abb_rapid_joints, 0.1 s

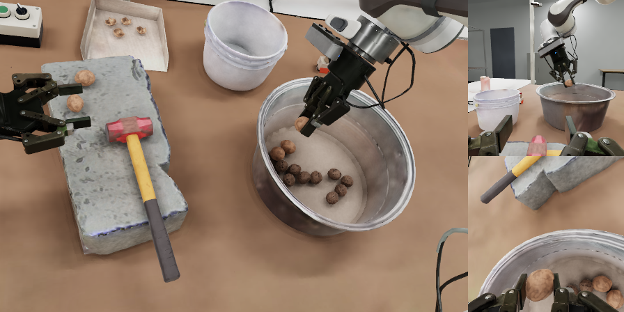R joints 24 9 -19 -120 30 102 -89, 440 -360 202, -40 42 -82, 89 -4 -46, 34. L joints -100 37 65 -143 -148 88 142, 438 57 231, 24 -97 1, -97 -24 1, 66. Camera -18 11 847, 49 -28 -83, -12 -96 25
T_ROB_R: MoveAbsJ [24.3,8.8,-19.0,-120.2,30.3,101.5,-89.2], vmax, fine, tool0;
T_ROB_R: g_MoveTo 33.8;
T_ROB_L: MoveAbsJ [-100.0,36.8,65.2,-143.0,-148.3,88.2,142.4], vmax, fine, tool0;
T_ROB_L: g_MoveTo 65.6;

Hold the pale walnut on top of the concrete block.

T_ROB_R: MoveAbsJ [23.0,15.7,-18.0,-112.6,38.3,93.4,-81.3], vmax, fine, tool0;
T_ROB_R: g_MoveTo 0.1;
T_ROB_L: MoveAbsJ [-99.6,37.0,63.7,-139.8,-148.9,91.7,141.5], vmax, fine, tool0;
